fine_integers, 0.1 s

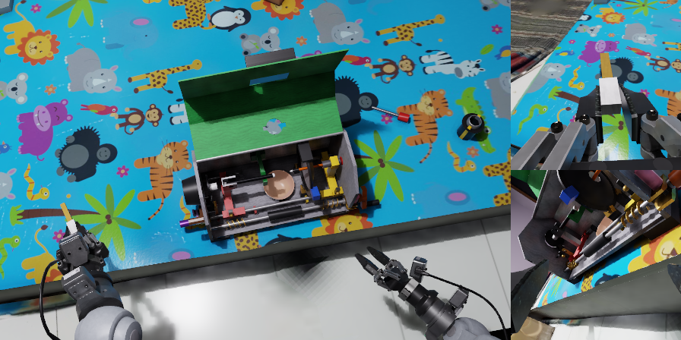R 349 -211 309, 79 61 -10, 28 -50 -82, 100. L 454 393 514, 79 30 -53, 35 -94 0, 16. Camera 105 84 1605, 35 -6 -93, -17 -99 0
34885,-21089,30855,-17800,2803,-11203,9977,45351,39300,51436,-25626,-4681,-14237,1591

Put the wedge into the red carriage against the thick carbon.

34885,-21090,30855,-17777,2820,-11197,10001,45566,35490,52361,-25864,-4131,-14362,0
